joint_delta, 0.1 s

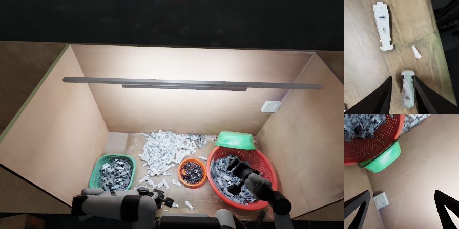R joints 49 67 125 -142 25 -41 -84, 277 -264 418, 77 1 -64, 33 85 41, 89. L joints -47 72 -96 -132 -11 27 -35, 192 114 24, -10 -29 -95, -94 33 -1, 30. Camera -91 66 1234, 63 -1 -77, 1 -100 2

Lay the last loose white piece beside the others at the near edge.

L465535493458511503473504
